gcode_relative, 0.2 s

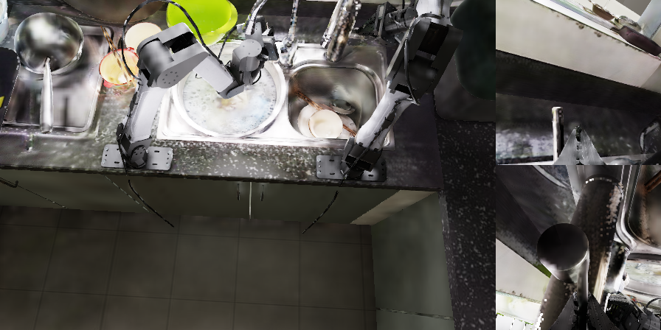R 373 -320 137, 30 63 -72, -95 13 -27, 6. L 385 -62 106, 92 -37 -10, -30 -86 42, 0. Camera -349 -32 981, 33 2 -94, 6 -100 0

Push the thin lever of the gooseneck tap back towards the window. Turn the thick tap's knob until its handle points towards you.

T1 G91 G1 X-5.3 Y0.4 Z-4.0 A-2.5 B-6.0 C5.0 S2.6
T2 G91 G1 X-1.1 Y-0.5 Z0.0 A-0.1 B0.0 C0.1 S0.0
